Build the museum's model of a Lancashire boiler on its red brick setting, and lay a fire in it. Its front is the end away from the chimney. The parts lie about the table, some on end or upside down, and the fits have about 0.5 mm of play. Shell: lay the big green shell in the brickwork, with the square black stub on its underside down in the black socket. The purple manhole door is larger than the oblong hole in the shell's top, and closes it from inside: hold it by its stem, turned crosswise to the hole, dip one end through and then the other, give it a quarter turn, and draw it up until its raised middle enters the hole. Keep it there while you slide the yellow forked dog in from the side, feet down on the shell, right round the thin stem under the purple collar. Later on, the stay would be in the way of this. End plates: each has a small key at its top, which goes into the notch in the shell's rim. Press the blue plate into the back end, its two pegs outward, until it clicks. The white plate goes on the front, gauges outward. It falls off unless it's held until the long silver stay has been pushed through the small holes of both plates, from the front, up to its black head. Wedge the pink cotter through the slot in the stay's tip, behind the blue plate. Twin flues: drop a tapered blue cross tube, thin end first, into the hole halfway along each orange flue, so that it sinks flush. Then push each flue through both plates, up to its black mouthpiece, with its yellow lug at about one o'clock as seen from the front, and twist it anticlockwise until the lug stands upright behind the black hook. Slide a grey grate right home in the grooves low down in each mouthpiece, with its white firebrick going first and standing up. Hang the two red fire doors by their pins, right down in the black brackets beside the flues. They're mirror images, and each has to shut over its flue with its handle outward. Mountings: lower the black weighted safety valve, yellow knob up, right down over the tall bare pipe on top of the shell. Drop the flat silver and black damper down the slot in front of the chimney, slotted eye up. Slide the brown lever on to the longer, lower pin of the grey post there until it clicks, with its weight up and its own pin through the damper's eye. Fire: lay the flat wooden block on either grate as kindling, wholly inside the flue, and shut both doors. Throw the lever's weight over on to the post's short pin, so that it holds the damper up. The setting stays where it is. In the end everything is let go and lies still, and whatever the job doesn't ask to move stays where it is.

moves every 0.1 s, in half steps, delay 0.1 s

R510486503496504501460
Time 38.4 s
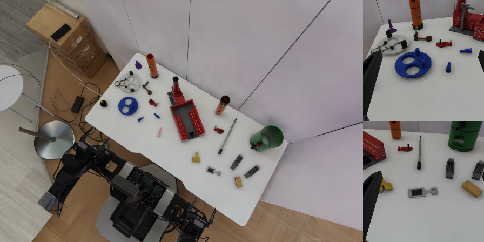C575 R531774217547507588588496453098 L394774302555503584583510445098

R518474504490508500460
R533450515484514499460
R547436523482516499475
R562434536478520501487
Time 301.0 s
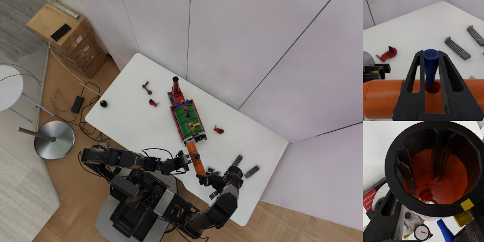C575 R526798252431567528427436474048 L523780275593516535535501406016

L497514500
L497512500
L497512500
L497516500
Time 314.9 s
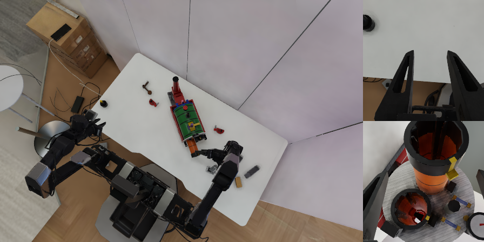C575 R526809284413544522452414483087 L397767317531574560588501453034

R529484479
R521486482
R515492487
R511496487
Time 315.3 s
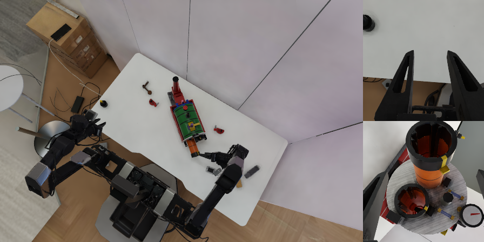C575 R531806280413544522452414484087 L397767317531574560588501453034

R507498485
R505498484
R504500482
R500504490
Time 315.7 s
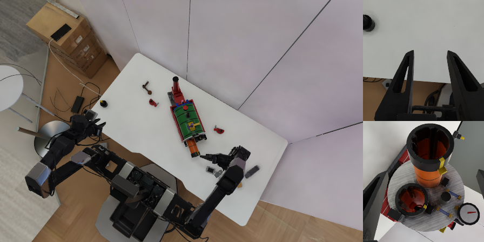C575 R532806277413544522452414483087 L397767317531574560588501453034

R495508496
R496506501
hold
hold
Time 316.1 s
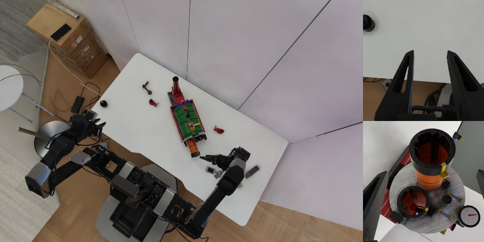C575 R532807276413544522452414483087 L397767317531574560588501453034

hold
R479510505498498501489
R464518509498498501489
R466516505500498500493
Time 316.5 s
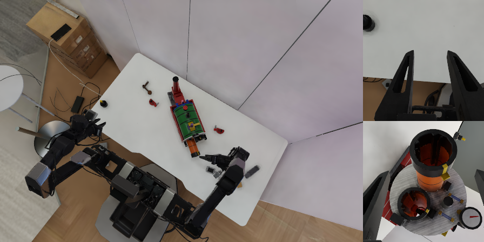C575 R530808277413545522452414484080 L397767317531574560588501453034

R472512503
R476510505
R476510505
R478508504
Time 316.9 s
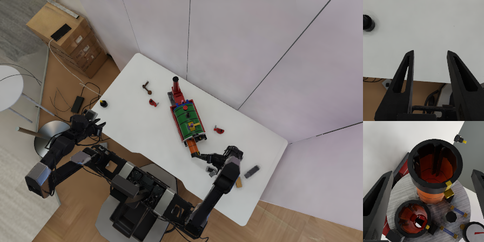C575 R525811278413545522451414483077 L397767317531574560588501453034

R486506501
R487504502
R487504502
R485506503
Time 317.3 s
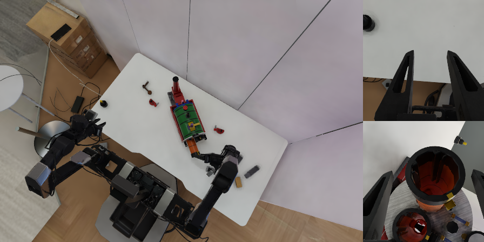C575 R522812279413545522451414483077 L397767317531574560588501453034

R484506502
R491504502
hold
hold
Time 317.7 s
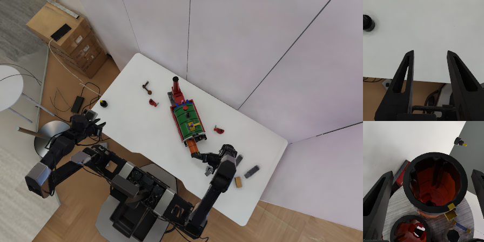C575 R520813279413545522452414483077 L397767317531574560588501453034

hold
hold
R500500500500500500460
R500500500500500500460
R500500500500500500460
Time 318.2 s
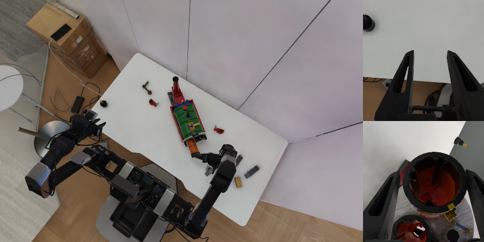C575 R520813279413545522452414483059 L397767317531574560588501453034

R500500500500500500460
R500500500500500500460
R500500500500500500460
hold
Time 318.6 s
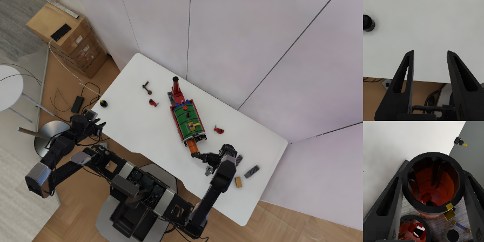C575 R520813279413545522452414483054 L397767317531574560588501453034

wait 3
R500500500500500497490
R500502500502500493490
R500502503504500492490
R500500503503500490490
R500500503503500490490
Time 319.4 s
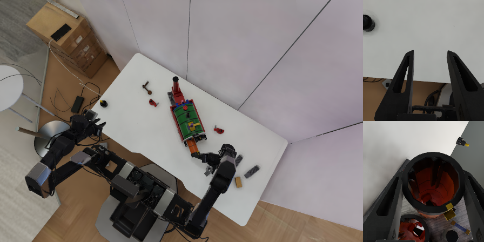C575 R520813280415547523449416482054 L397767317531574560588501453034

R500502503504500489490
R500502503504500489490
R501502502503500490490
R501502502503500490490
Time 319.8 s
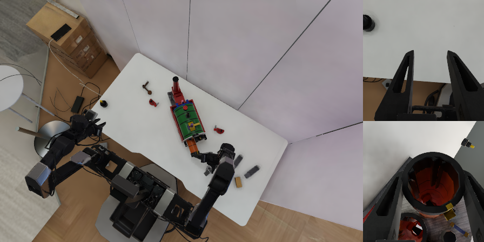C575 R519813280418552524444420481054 L397767317531574560588501453034

R500502503503500490490
R500502503504500489490
R501504502504498489490
R499506506501498494490
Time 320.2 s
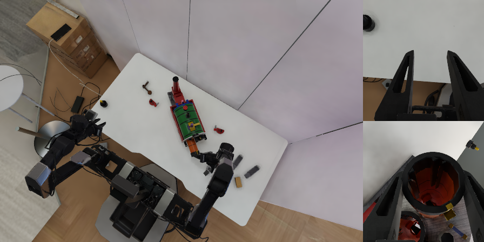C575 R519813281421556525439423479054 L397767317531574560588501453034

R496506511
R496506511
R495506514
R495506514
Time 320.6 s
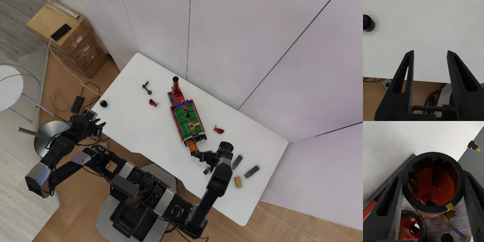C575 R519813282422557525438424479054 L397767317531574560588501453034

R494506512
R496506511
R495506514
R495506514
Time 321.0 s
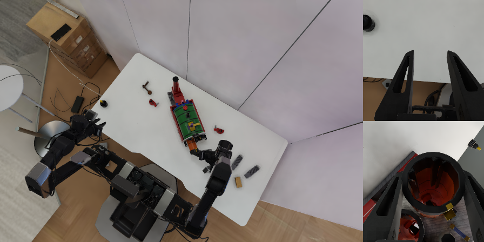C575 R518813284422557525438424478054 L397767317531574560588501453034

R495506514
R495506514
R496506511
R496506511
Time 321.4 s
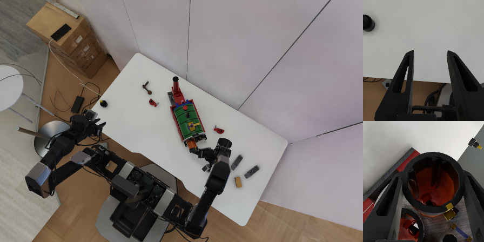C575 R517813287422557525438424478054 L397767317531574560588501453034

R495506514
R495506514
R497506512
R495506514
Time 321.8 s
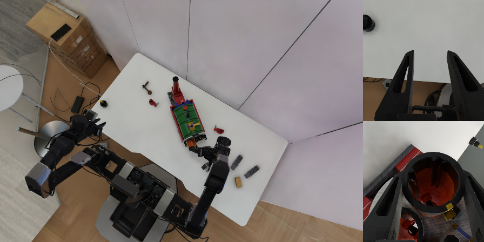C575 R516813289422557525438424478054 L397767317531574560588501453034

R496506511
R497506512
R495506514
R495506514
